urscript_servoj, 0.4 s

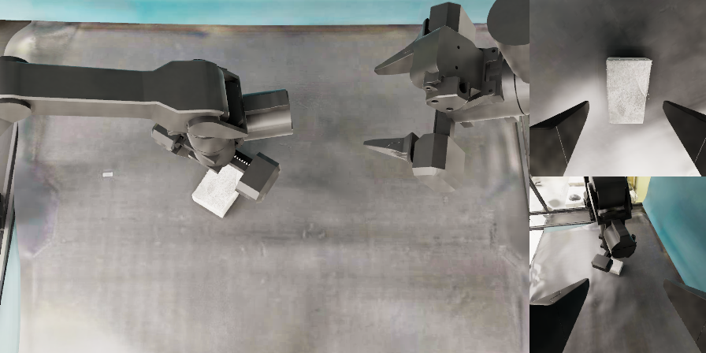R joints 1 70 75 -44 0 -1, 64 -124 303, 14 76 -63, 98 -17 1, 86. L joints -2 121 97 -67 0 -49, 66 81 73, -1 2 -100, -52 -86 -2, 86. Camera -174 -13 803, 30 3 -95, 2 -100 -3
servoj([0.0184, 1.2181, 1.3051, -0.7675, 0.0006, -0.0139]) # right
rq_move(0) # right
servoj([-0.0290, 2.1110, 1.6909, -1.1758, 0.0021, -0.8594]) # left
rq_move(0) # left

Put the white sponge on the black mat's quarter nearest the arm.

servoj([-0.0424, 2.1353, 1.6546, -1.1150, -0.0063, -0.8677]) # left
